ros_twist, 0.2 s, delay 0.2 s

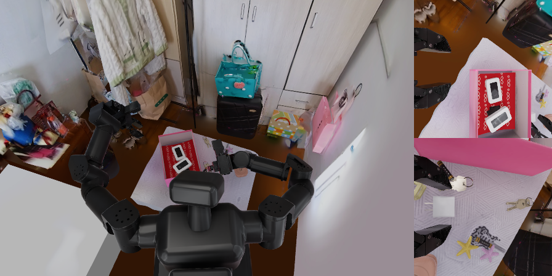R 434 -93 23, 40 9 -91, 22 -97 0, 40. L 587 316 170, 8 -42 -90, -98 -19 0, 25. Camera -184 -10 1304, 53 -2 -84, -3 -100 1

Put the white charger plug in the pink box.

right_twist: {linear: {x: 0.002, y: 0.009, z: 0.133}, angular: {x: -0.02, y: -0.01, z: 0.03}}
right_gripper: {position: 0.000}
left_twist: {linear: {x: 0.000, y: 0.000, z: 0.000}, angular: {x: 0.00, y: 0.00, z: 0.00}}
left_gripper: {position: 0.026}
